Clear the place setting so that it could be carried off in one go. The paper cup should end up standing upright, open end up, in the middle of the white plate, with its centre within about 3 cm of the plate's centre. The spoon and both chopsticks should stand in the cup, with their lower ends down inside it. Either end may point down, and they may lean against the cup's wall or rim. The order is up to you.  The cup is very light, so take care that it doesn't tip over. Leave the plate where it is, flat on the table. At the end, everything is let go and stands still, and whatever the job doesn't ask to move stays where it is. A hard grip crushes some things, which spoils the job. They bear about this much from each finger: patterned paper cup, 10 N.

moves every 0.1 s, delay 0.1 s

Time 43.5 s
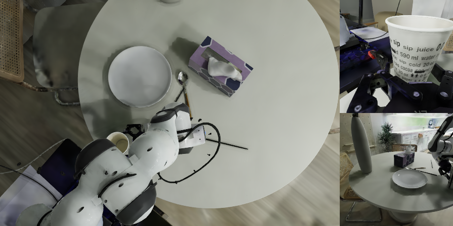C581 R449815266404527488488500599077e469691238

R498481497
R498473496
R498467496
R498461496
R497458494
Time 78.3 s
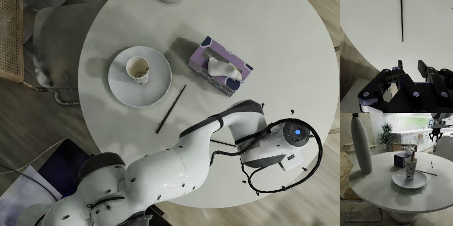C581 R586780263504600497530502595040e472685228

R506555506504495514500
R504547506503496512500
R502549506503496512500
R499551507503496512500
R496553508504496513500
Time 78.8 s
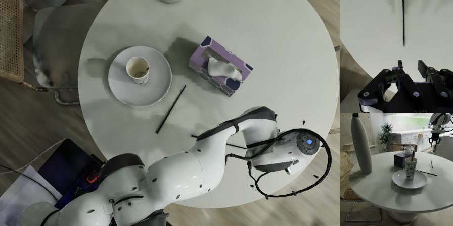C581 R587794262494600500528502596040e480695228

R496548507503496511500
R496545507503496510500
R496540507503496510500
R495536507503497509500
R496532506503497508500
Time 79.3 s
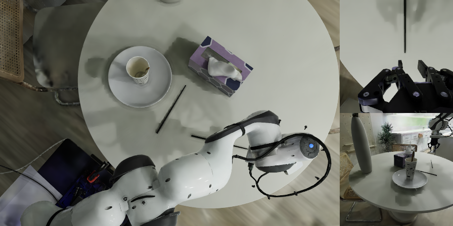C581 R586807263485599503526501597040e486705227

R495529506503497508500
R495526506502497507500
R494523505502497507500
R494522505502497506500
R493522505502497506500
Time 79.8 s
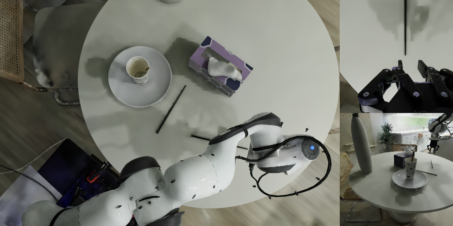C581 R586813263481598504525501597040e489711227

R493522505502497506500
R493520505502497506500
R493517504502498506500
R493515504502498505500
R493513504502498505500
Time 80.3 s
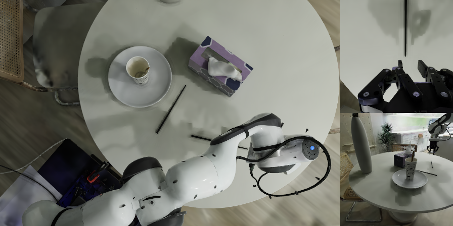C581 R586816264479598504525501597040e490714226

R493512504502498505500
R492512504502498505500
R495512503501498504500
R498509501
R500504500
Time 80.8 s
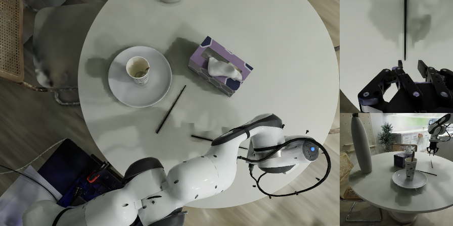C581 R584819265475597506523500597040e491717226

hold
R501497499
R501496499
R500498499
hold
